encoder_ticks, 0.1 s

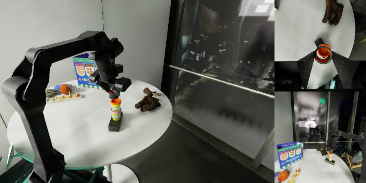R joints -7 92 100 -80 0 1, 334 -41 170, 31 -4 -95, -13 -99 0, 43. Camera -128 -343 452, 83 34 -44, 39 -92 4
1970,3090,3180,1142,2052,2057,43

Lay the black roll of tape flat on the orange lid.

1961,3094,3176,1150,2050,2052,39
